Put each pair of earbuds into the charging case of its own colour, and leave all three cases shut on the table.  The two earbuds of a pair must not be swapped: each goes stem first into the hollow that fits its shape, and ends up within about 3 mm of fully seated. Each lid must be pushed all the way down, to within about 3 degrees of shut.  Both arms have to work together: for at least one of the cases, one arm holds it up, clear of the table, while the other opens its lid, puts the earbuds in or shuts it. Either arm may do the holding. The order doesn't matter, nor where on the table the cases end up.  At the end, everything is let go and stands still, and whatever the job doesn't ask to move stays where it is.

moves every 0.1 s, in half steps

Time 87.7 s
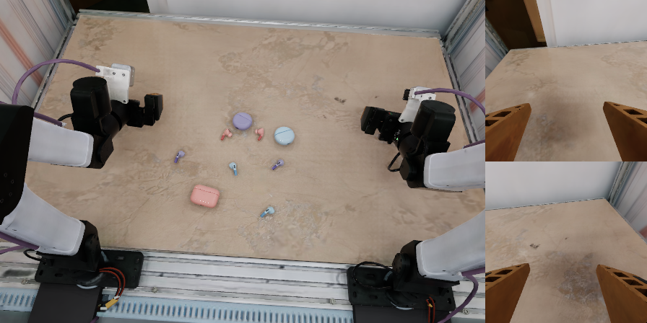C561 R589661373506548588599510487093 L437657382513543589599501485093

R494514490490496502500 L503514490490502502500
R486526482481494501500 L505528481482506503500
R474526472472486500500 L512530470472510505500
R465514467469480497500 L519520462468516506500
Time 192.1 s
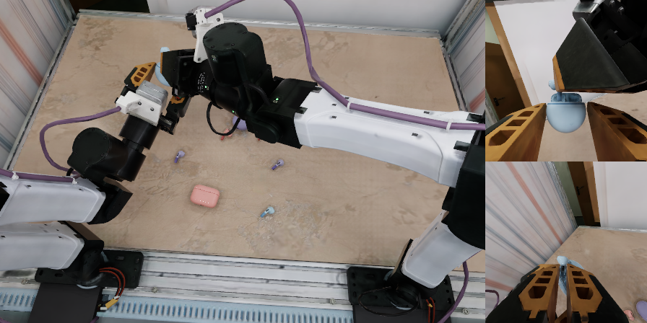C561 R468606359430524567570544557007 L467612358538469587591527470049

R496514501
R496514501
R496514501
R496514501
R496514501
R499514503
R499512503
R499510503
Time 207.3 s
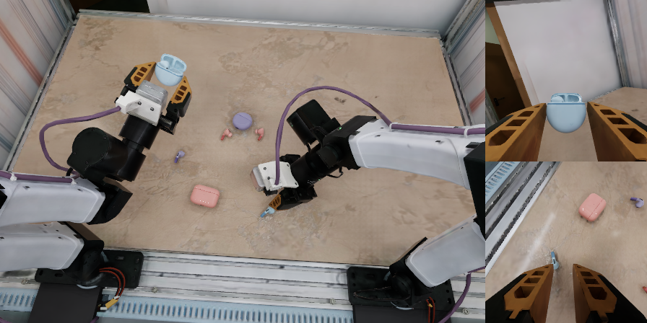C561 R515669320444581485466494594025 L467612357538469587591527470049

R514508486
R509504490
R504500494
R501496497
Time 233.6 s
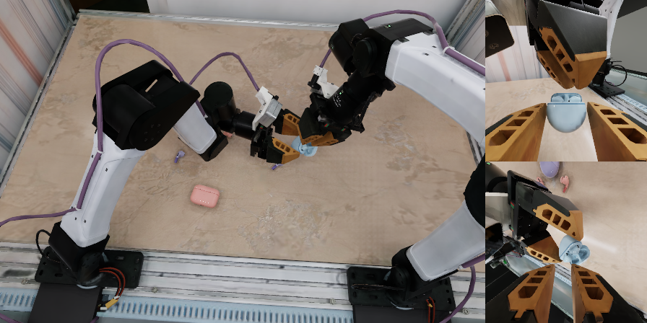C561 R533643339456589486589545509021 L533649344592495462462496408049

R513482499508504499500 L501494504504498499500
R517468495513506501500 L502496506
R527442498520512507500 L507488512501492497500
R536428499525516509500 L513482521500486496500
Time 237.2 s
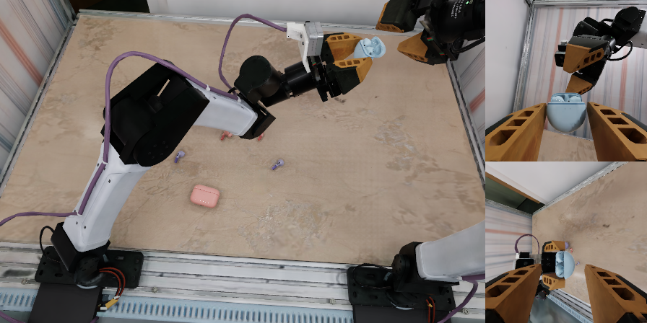C561 R561598365449570550577563492059 L554605365588453512506486401049

R496498506
hold
hold
hold
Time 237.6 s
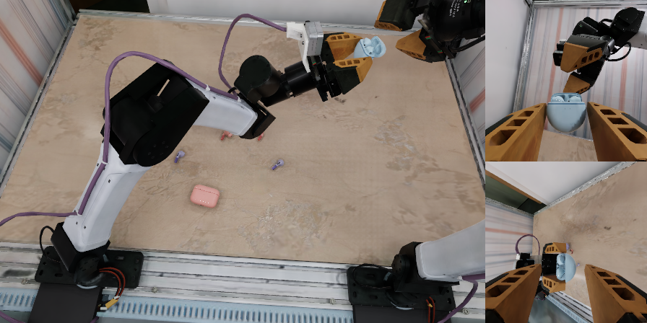C561 R561598366448569551577563494059 L554604365588453512506486401049

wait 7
R497510497496498500500
R490520497493496499500
R486528497491494499500
R486536497488494498500
R485530500489494500500
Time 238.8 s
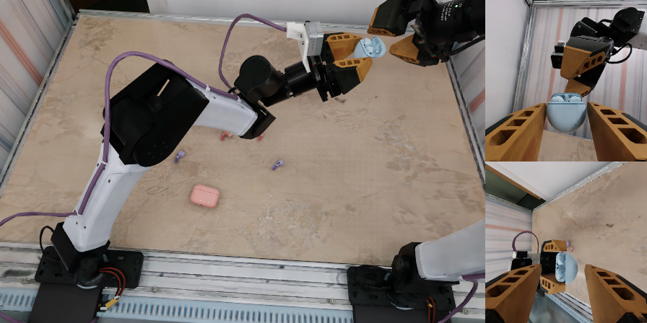C561 R558601365447570547578563495059 L554604365588453512506486401049

R480520499492494501500
R483504500
R485492500499500503500
R490484502
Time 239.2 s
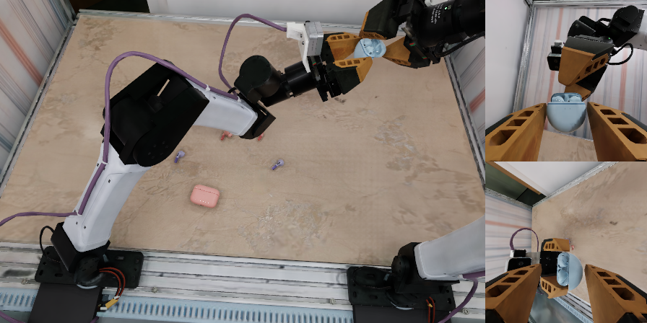C561 R555603365445571544578562496059 L554604365588453512506486401049

R492476501501504504500
R493470503504506505500
R493466505504506505500
R493464505504506505500
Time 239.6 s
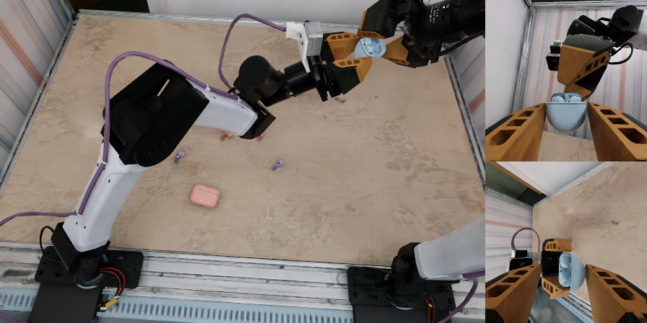C561 R554602365445571544578563496060 L554604365587452511506487401049

R491462506506506504500 L501504502
R491464506506504504500 L503508503
R491470504504504505500 L503508503
R491472504504504505500 L503508503
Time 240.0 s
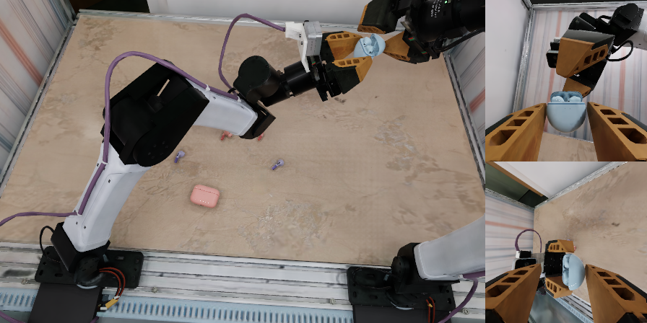C561 R554600365445570545578563497060 L554603364587452511506487401049

R493474503502504506500 L503508503
R495476504502504506500 L503508503
R495476504502504506500 L503508503
R497478503502504506500 L503506503
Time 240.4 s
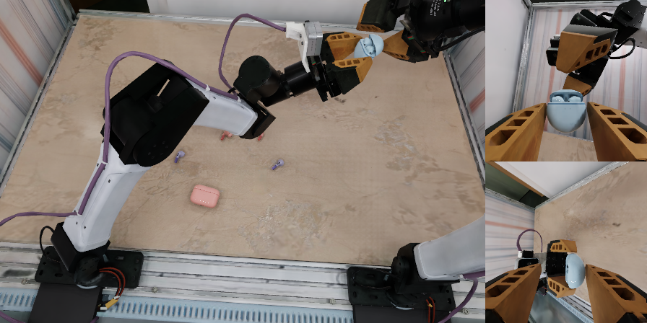C561 R553599365445570546577563497060 L554604365587452511506487401049

R497480503502504506500 L501504504
R497482503 L501504502
R498490501
R498494501
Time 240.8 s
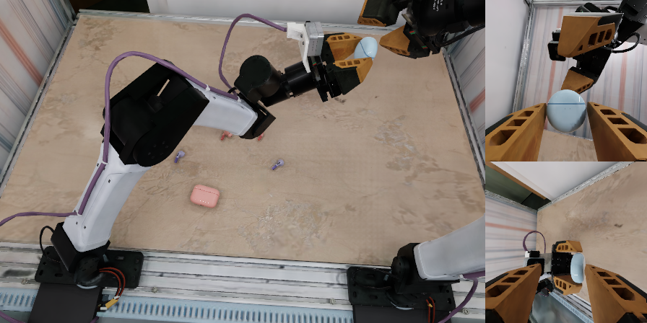C561 R553596366444568547576565496060 L554605365588454512506486401049

hold
hold
R503496503 L500500500
R507492501504500499500 L501502502499500503500
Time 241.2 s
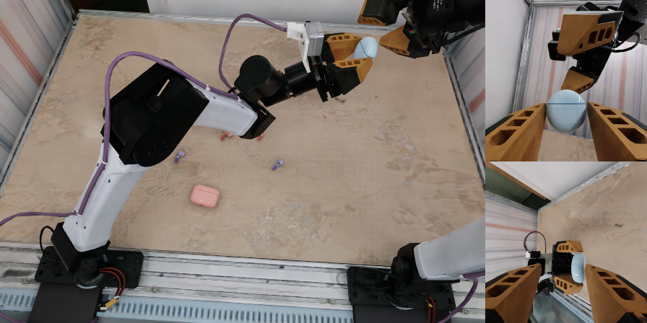C561 R553596366444568548576565496060 L554605365588454512506486401049

R514480503506504500500 L506512504496500506500
R521474504508506499500 L512524508494500511500
R524470506509508501500 L520544512490498523500
R527470504509508501500 L525562514490496534500
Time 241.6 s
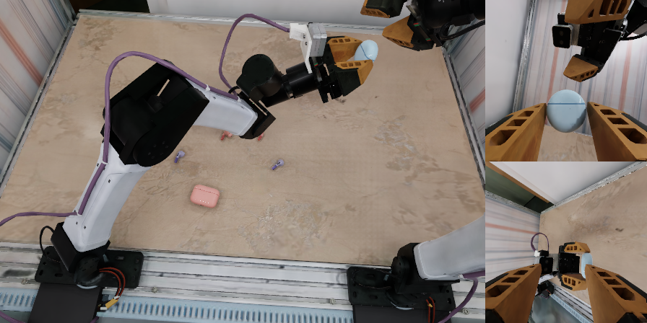C561 R553592367444566551575566498060 L556609366590460514507482402049

R525484503504508500500 L528578510493494546500
R520490501504506499500 L526586507495494552500
R514494499 L522590500496494555500
R514496499 L518592497499496556500
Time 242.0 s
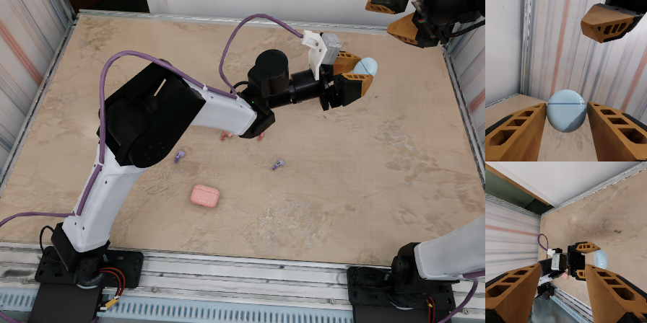C561 R554591367444565552575566498060 L560621368597483518515479403049

R514496499 L512600493498498559500
R514496497 L508604493499498561500
R512496497 L503602492499498561500
R507496497 L501596493500498558500
